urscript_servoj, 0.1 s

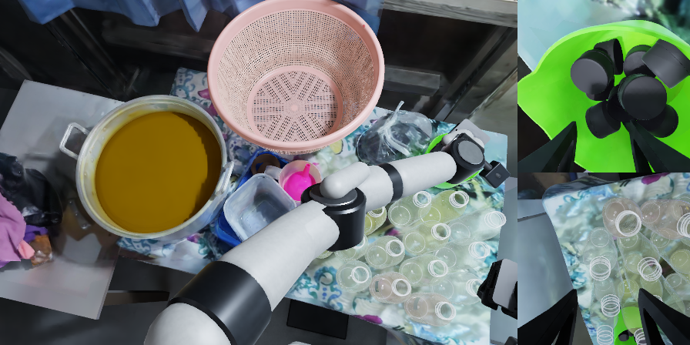R joints -95 100 -100 -133 -27 -49 -62, 179 -228 274, -7 4 -100, 24 97 2, 48. L joints -45 -28 -71 -36 -39 24 -52, 510 -207 80, 30 -11 -95, -77 55 -31, 43. Camera 122 84 919, 28 16 -95, 21 -97 -10
servoj([-1.6609, 1.7445, -1.7391, -2.3244, -0.4733, -0.8498, -1.0849]) # right
rq_move(118) # right
servoj([-0.7919, -0.4846, -1.2318, -0.6212, -0.6795, 0.4129, -0.9085]) # left
rq_move(133) # left

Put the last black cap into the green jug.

rq_move(115) # right
servoj([-0.8813, -0.3772, -1.3090, -0.8258, -0.5606, 0.5177, -0.9508]) # left
rq_move(130) # left
